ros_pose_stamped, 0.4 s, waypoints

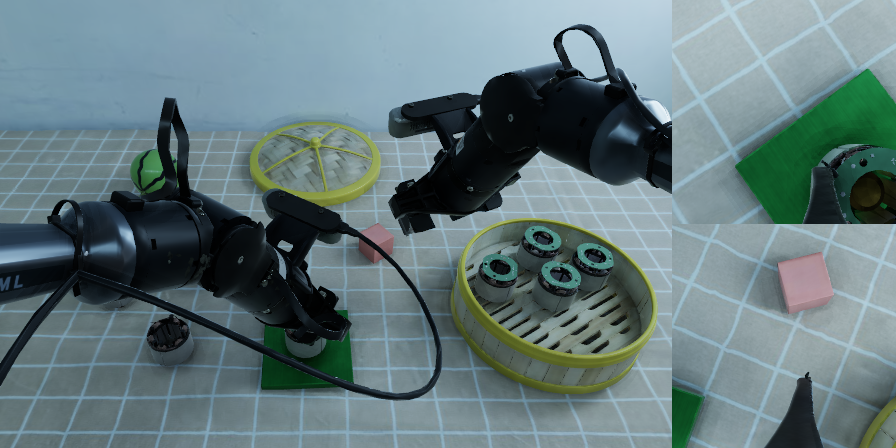R 465 -94 124, 43 19 -88, 40 -91 -1, 59. L 367 48 67, 40 -26 -88, -56 -83 -1, 42. Camera 11 20 514, 75 -1 -67, -1 -100 1
right_pose: {position: {x: 0.4646, y: -0.0937, z: 0.1242}, orientation: {x: -0.949, y: -0.200, z: -0.237, w: 0.053}}
right_gripper: {position: 0.0590}
left_pose: {position: {x: 0.3668, y: 0.0485, z: 0.0669}, orientation: {x: 0.926, y: -0.286, z: 0.236, w: 0.070}}
left_gripper: {position: 0.0421}

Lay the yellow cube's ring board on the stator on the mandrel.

right_pose: {position: {x: 0.4646, y: -0.0938, z: 0.1243}, orientation: {x: -0.949, y: -0.199, z: -0.237, w: 0.053}}
right_gripper: {position: 0.0643}
left_pose: {position: {x: 0.3667, y: 0.0484, z: 0.0668}, orientation: {x: 0.926, y: -0.286, z: 0.236, w: 0.070}}
left_gripper: {position: 0.0638}
